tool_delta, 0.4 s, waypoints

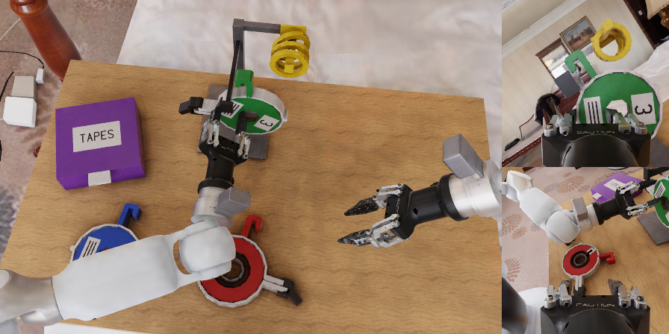R 158 780 274, -72 69 0, 30 31 90, 60. L -39 827 540, 13 0 99, 83 54 -11, 47. Camera 1072, 0 90 44, 100 0 0

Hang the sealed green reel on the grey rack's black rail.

R500500500500500500501 L497494510500500500456
